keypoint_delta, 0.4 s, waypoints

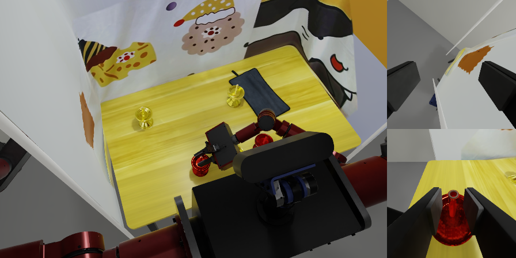R 25 1064 434, -80 53 -27, -31 1 95, 28. L -435 741 318, -19 82 55, 60 -34 72, 78. Camera 1169, 0 88 47, 100 0 0

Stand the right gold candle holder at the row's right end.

R502488501513500460487501538 L500500500497502497503498503
